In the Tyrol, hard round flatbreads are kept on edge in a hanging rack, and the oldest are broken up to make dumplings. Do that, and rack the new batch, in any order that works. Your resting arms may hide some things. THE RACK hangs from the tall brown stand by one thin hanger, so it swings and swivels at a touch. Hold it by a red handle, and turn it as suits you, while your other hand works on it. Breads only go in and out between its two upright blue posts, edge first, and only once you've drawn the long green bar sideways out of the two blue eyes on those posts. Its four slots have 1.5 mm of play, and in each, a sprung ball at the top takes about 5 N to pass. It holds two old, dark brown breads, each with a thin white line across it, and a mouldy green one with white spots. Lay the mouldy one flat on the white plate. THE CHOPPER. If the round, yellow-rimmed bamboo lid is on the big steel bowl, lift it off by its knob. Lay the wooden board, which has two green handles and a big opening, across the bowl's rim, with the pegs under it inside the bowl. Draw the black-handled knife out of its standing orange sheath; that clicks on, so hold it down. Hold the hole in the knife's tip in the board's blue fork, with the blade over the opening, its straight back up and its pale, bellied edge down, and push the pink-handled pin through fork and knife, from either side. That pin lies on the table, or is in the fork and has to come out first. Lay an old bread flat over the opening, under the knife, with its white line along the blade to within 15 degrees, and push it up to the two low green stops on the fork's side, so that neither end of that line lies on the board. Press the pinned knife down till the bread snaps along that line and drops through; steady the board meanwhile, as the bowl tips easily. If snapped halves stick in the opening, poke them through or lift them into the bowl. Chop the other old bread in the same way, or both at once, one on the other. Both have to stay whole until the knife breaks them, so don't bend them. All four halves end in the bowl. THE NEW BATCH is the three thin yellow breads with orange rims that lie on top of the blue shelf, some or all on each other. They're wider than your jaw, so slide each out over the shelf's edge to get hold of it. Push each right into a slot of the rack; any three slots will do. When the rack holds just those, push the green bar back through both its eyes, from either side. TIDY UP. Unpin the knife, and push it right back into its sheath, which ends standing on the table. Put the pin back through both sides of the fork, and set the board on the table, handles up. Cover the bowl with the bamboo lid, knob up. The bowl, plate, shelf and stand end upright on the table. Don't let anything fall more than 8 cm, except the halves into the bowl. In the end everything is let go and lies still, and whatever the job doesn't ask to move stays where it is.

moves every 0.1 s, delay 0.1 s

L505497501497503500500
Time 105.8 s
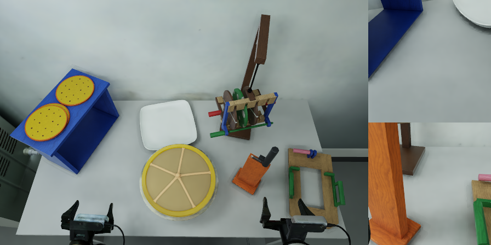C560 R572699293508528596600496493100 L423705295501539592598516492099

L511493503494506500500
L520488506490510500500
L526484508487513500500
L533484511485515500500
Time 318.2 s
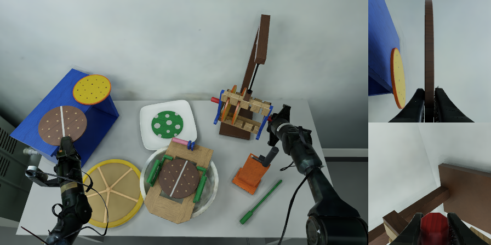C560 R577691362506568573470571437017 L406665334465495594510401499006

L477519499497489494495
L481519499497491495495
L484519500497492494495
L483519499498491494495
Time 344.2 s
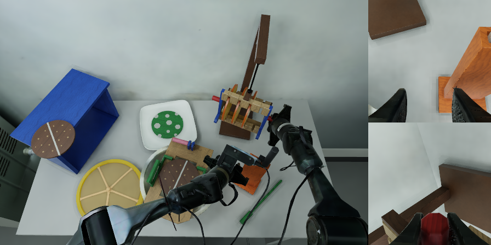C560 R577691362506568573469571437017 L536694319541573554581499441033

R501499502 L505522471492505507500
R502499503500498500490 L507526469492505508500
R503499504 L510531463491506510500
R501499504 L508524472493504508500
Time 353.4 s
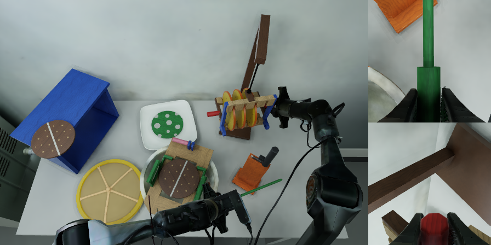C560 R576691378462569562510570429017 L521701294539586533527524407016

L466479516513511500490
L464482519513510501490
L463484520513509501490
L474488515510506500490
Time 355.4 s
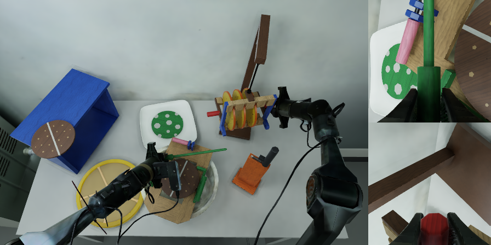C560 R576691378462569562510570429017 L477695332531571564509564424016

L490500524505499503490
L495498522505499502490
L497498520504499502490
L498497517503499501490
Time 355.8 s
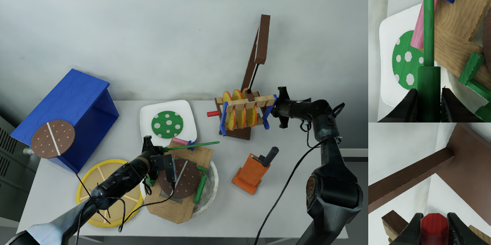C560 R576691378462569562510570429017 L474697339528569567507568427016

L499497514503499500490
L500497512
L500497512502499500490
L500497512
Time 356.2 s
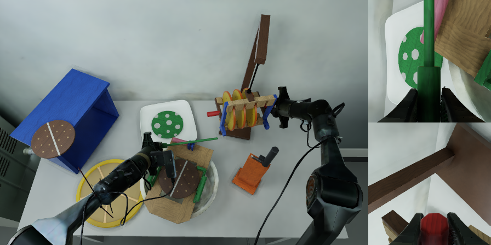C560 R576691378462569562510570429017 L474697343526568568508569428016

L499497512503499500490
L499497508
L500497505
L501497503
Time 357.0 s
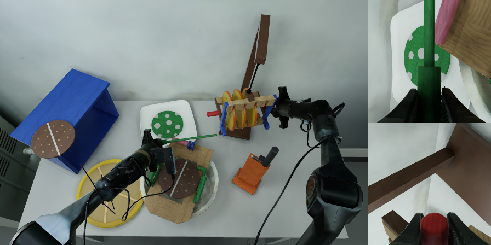C560 R576691378462569562510570429017 L474697345526567570508571430016

L501498502
L501498501
hold
hold
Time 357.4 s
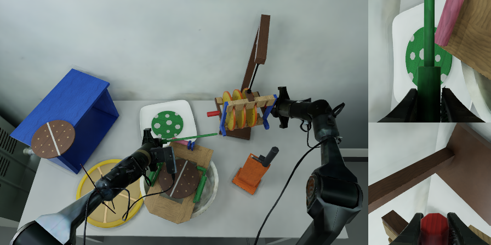C560 R576691378462569562510570429017 L474696346526566570508571430016

hold
L502500499
L505500499
L507500499500500499490
L508500498
L506501497
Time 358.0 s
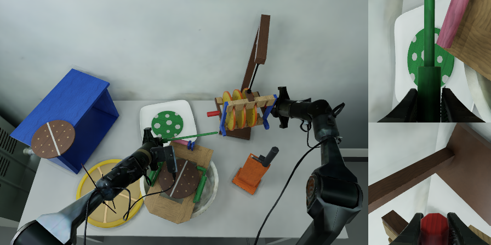C560 R576691378462569562510570429017 L475696346526566571510571431016

L504501497
L502502497
L502502497
L502502498
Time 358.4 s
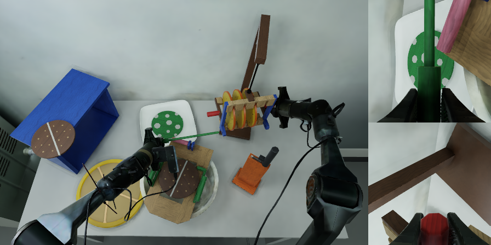C560 R576691378462569562510570429017 L475696346526565571510571431016

L502502498
L501502498
hold
hold
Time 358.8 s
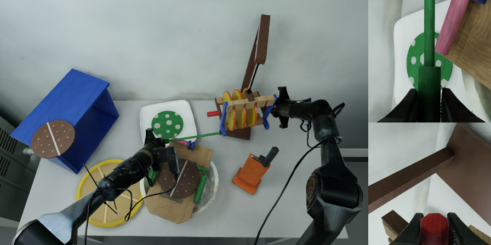C560 R576691378462569562510570429017 L476696345527566571509571430016

hold
hold
hold
L503500500
L505500501500500499490
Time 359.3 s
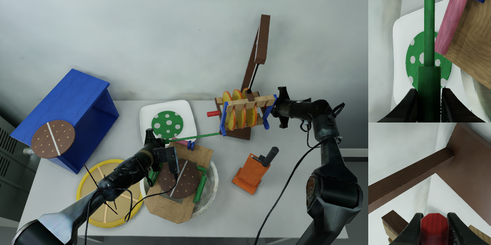C560 R576691378462569562510570429017 L476696345526566571509571430016

L507500501
L508500502
L507499501
L507499502
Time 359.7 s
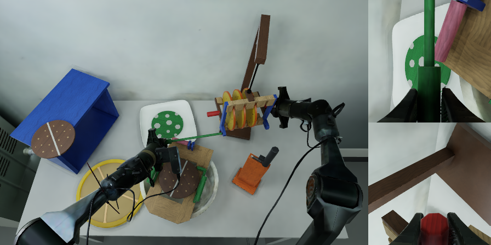C560 R576691378462569562510570429017 L479696345527566570510571430016

L507499502
L506500502
L506500501
L507500501
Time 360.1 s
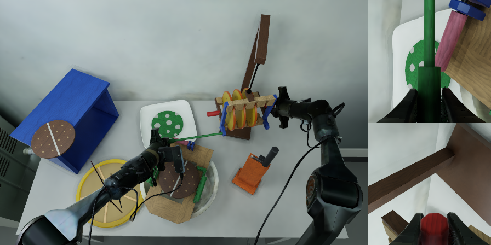C560 R576691378462569562510570429017 L481696346527566570510571430016

L506499501
L503499501
hold
hold
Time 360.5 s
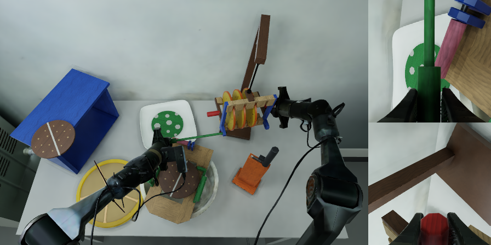C560 R576691378462569562510570429017 L482696346527566571510571430016

hold
L512499502
L523499504
L533499505
L536499506
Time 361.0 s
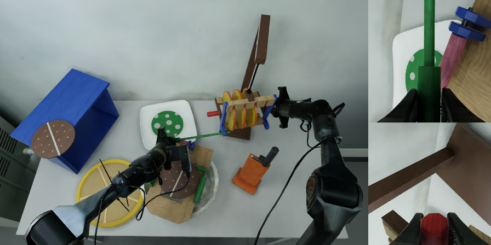C560 R576691378462569562510570429017 L489696347527566571509571430016

L536499506
L536499506
L523499504
L521500504
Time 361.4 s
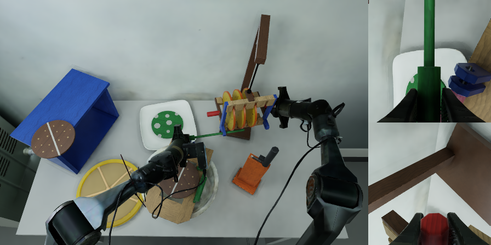C560 R576691378462569562510570429017 L500696348527566571509571430016

L520499504
L522499504
L514500502
L511500501
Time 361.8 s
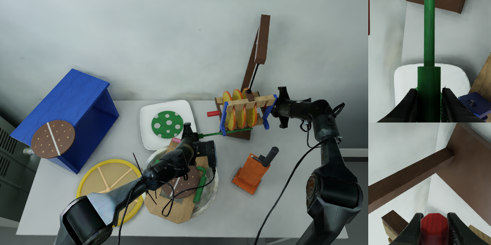C560 R576691378462569562510570429017 L507696350527565571508572431016

L510500501
L511500501
L510500501
L509500501
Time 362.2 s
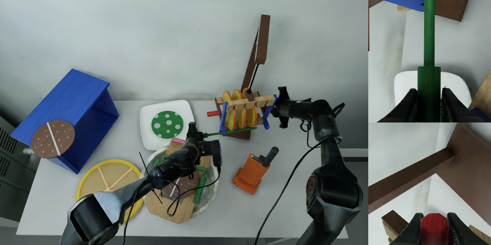C560 R576691378462569562510570429017 L511696350526565571509572431016

L508500501
L508499501
L506499500
L504499500
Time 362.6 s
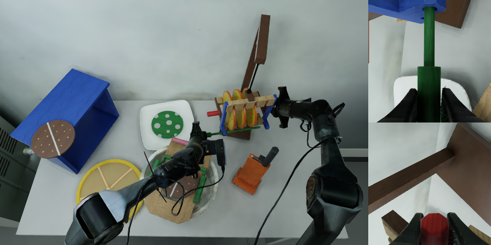C560 R576691378462569562510570429017 L513696351526565571509572431016

hold
hold
hold
hold
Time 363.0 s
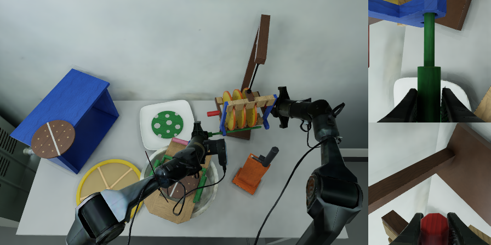C560 R576691378462569562510570429017 L514696351526565571509572431016

L503501500
L506501500
L505501500
L506500500
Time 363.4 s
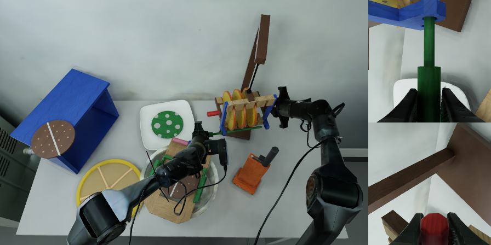C560 R576691378462569562510570429017 L515696351526566571509571431016

L507500501
L508500501
L508500501
L508500501
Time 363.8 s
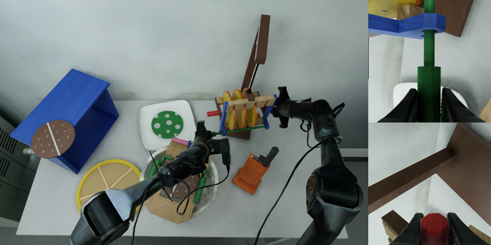C560 R576691378462569562510570429017 L517696351526566571509571431016

L507500501
L508500501
L508500501
L507500501
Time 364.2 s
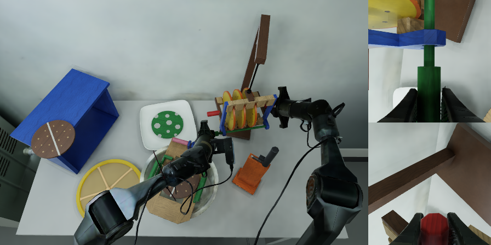C560 R576691378462569562510570429017 L520696352526566571509571430016

L507500501
L508500501
L508500500
L505500500
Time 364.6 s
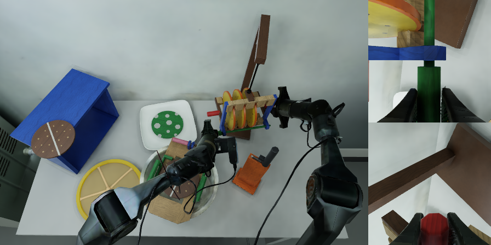C560 R576691378462569562510570429017 L523696352526566571509571430016

hold
hold
hold
R500500500500500500524 L500501500500500499518
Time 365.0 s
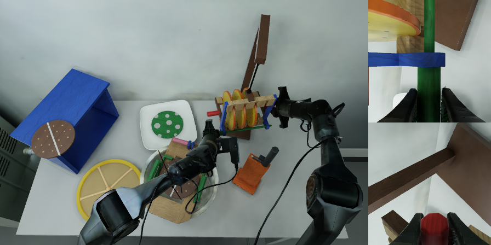C560 R576691378462569562510570429017 L523696352526566571509571430016

R500500500500500500524 L500500500500500499518
R500500500500500500518 L500501500500500499514
hold
hold
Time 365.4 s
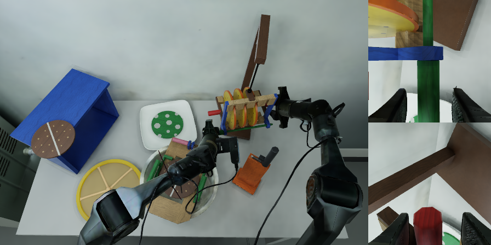C560 R576691378462568562509570429039 L523696352526566571510571430033

hold
hold
R506491492 L496491491
R511483484 L493481482
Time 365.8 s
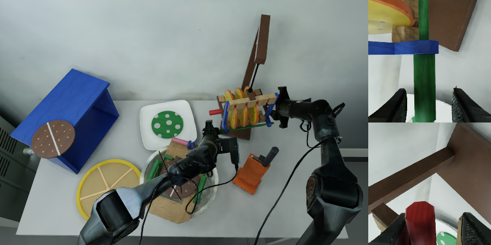C560 R576691378462568562509570429039 L523697351526566570510570430033

R515475477 L496478476497502496500
R517471473 L500478474494503492500
R511472469502497494500 L504487477491504489500
R506474465504495489500 L508494479490505487500
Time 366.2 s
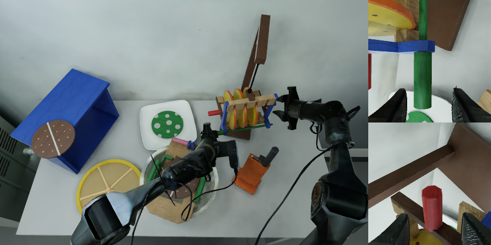C560 R580682370462568563508570429039 L522691344532568566512566426033

R502479468504494488500 L509496485492505488500
R500479467506493485500 L509497487492504486500
R498479466507492484500 L510497488492504484500
R498483472506494486500 L508497490493503486500
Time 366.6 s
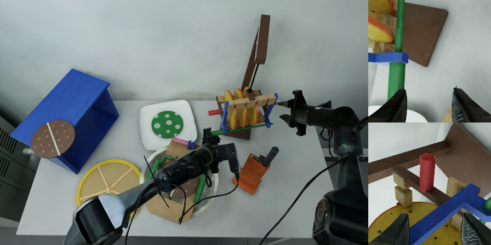C560 R580674359467569564523572435039 L526693338545570556517555418033

R497482472507493485500 L510498489494503485540
R496481469508493483500 L512499487494502483540
R497486476506494486500 L510497490496501486540
R495484475508494484500 L512498490496500484526
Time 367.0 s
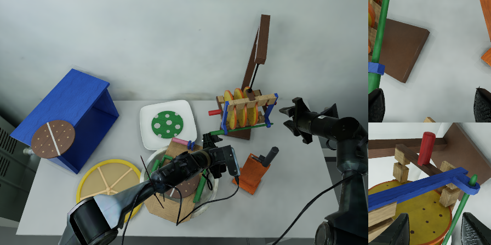C560 R578667349472569567538572442039 L529695333557566549523544413081

R493483473509493483500 L514500488496499482513
R494487479507494486500 L511498491498499485500
R493484477508493485500 L512500491499497484500
R492483474510493483500 L516502487499492484500
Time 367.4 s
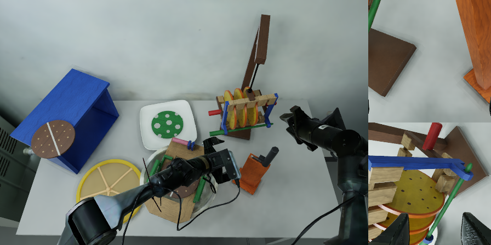C560 R575661340477567571553569451039 L533698329567558547533534412093

R494488480508494486500 L513500489501494487500
R498492491505497491500 L507499494501497491500
R502497499503499495500 L502499500500502495500
R498494490505497491500 L507504495499500489500
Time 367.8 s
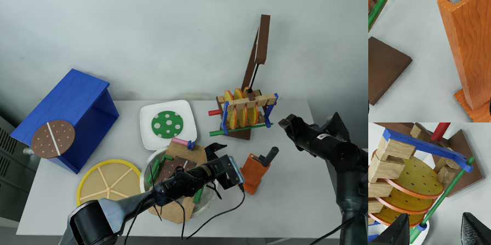C560 R573659336479566572561567457039 L536698327569551551540531414093

R493488478509494485500 L514510488498498483500
R491483470512492481500 L519514483498493480500
R490482468513491479500 L522515480498489481500
R490485470512490479500 L520514482498485483500
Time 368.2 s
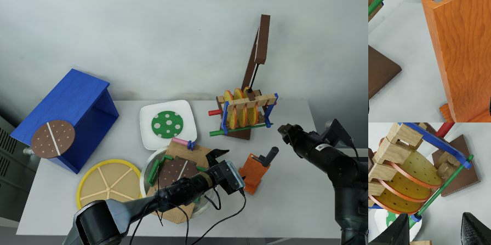C560 R569654327483562577573560468039 L541702322575539554550520416093

R491488471512490479500 L518513484498482485500
R492492473512490480500 L516514486498481486500
R492494474512490480500 L516514488498480488500
R492498478512490480500 L516510492498480489500
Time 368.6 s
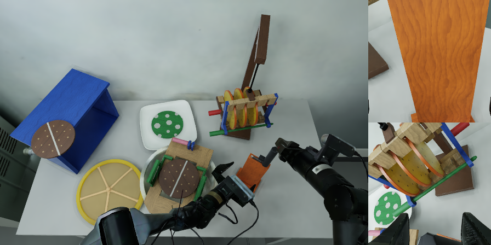C560 R565652317486556582587546484039 L547708315568530567568508427093

R493501480512490479500 L515508495498481490500
R495506484512490479500 L509504499499487494500
R496510488512490479500 L504502501500494498500
R498513494511491480500 L501499502
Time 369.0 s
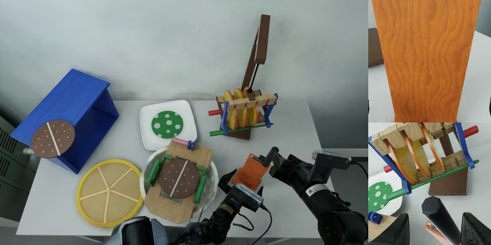C560 R561654310487550586596528499039 L551710314559527576579500439093

R499514498510492481500 L502498501
R500511501509493484500 L502498501
R500508504507495488500 L502498501
R500505506506496490500 L501499501
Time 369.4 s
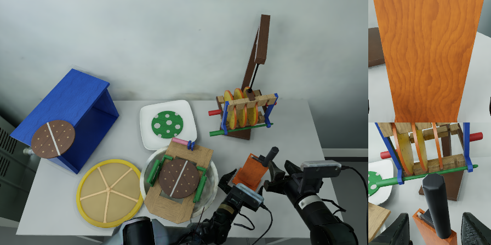C560 R561659309488546588599511508039 L551710314559527576579500439093

R500504507506497492500
R500504506506497493500
R500504506505497493500
R500503506505497493500
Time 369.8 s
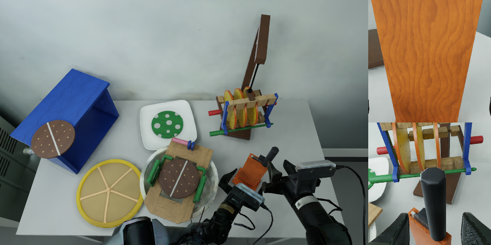C560 R561662310488545589599504511039 L551710314559526577579501439093

R499501505505498495500
R499499504504499496500
R500497504503499497500
R500496503503500499500
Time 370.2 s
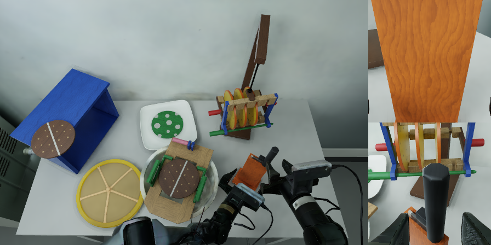C560 R560663311488544589599500513039 L551710314559526577579501439093

R500496503503499499500
R500496503
R500497502
hold
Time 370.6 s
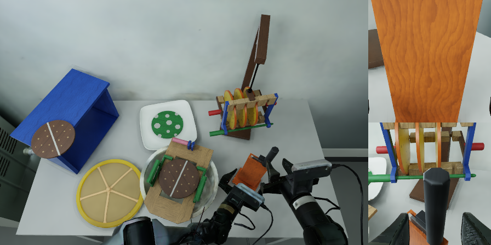C560 R560662311488542590599499514039 L551710314559526577579501439093

hold
hold
hold
R500503507 L505502507
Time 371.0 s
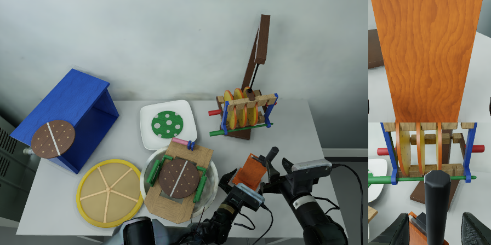C560 R560662311488541590599499514039 L551710314559526577579501439093

R499505512 L509503512500499499500
R499506514 L509504513
R499506513500501500500 L507505513
R499505511 L506506512
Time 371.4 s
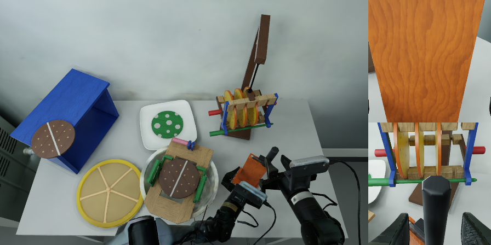C560 R560664315488541590599498514039 L554710317558525577580500440093

R498504509 L506505510
R498504507 L505505508
R498504507 L504505508
R498504507 L504505508
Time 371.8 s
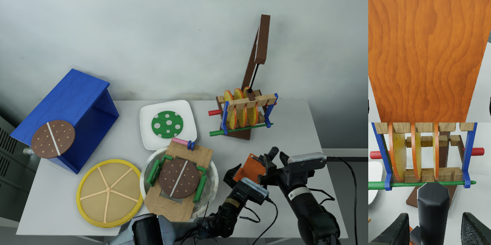C560 R560665317489541591599498512039 L556711319558525577580500440093

R498504508 L505505509
R498504506 L504504506
R498503504 L502504504
R499502502 L501503502
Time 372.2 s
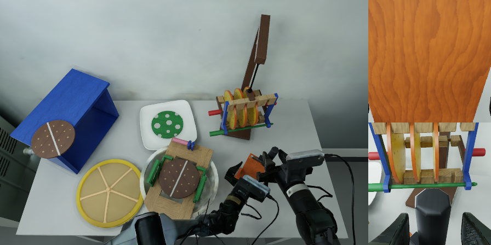C560 R560665319489541591599498512039 L557712321558525577580500440093

L500503501
L500502501
R498501500 L500503501
L500502501
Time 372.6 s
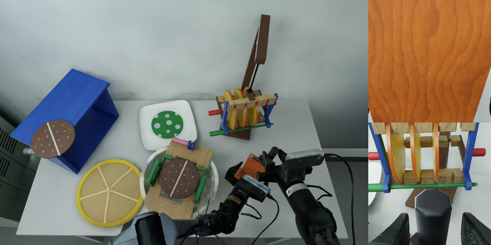C560 R560666319489541591599498512039 L557712321558525577580500440093

hold
hold
hold
hold
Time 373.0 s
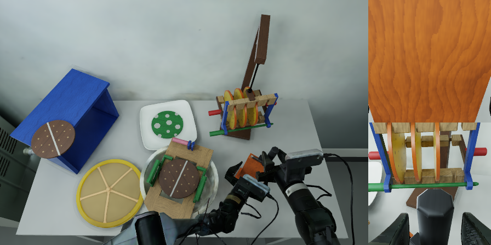C560 R560666319489541591599499513039 L557712322558526577580500440093

R500500500500500500461 L500500500501500500460
R500500500500500500461 L500500500500500500460
R500500500500500500476 L500499500500500500460
R500500500500500500481 L500500500500500500460
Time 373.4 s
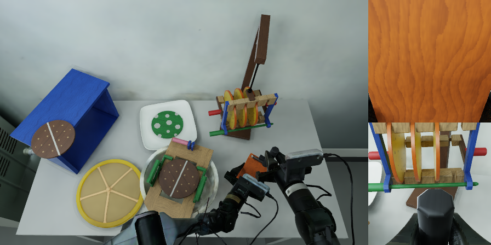C560 R560666320489541591599499512020 L557712322558526577580500440070

R500500500500500500481 L501500499500500500460
R500500500500500500481 L501500499500500500460
R500492500
R500484500
R500477500
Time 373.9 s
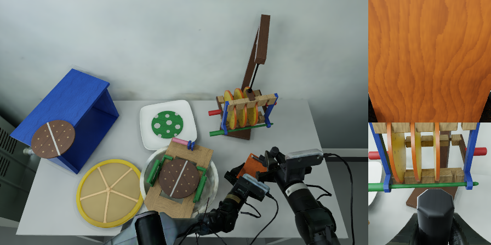C560 R560665320489542590599499512020 L557712322558526577580500440070

R500472500
R500463499
R499453499
R499456500503500501490
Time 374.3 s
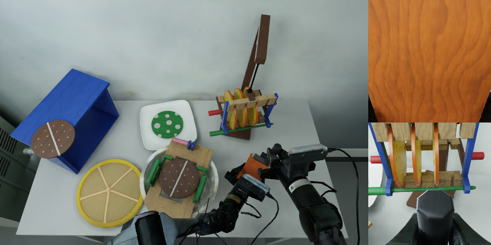C560 R560658319490545589599499512020 L557712322558526577580500440070

R499453500504500501490
R499447500505500501490 L498501500
R499445500506500502490 L498502500
R499440499507500502490 L498503500
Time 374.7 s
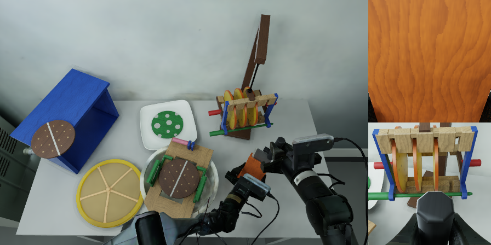C560 R560648320490547587599498513020 L558712322558525577580500440070

R500441499506500502490 L498502500
R500448499505500501490
R500451499504500500490
R500456499503500500490
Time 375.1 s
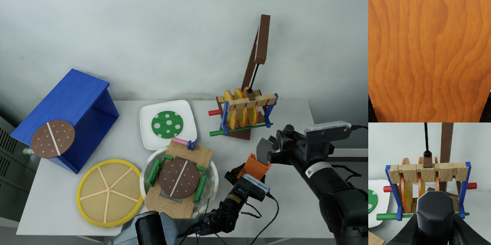C560 R559630319489544589599500513020 L557712322558526577580500440070

R501459499503500500490
R501468499
R501473499
R500477499
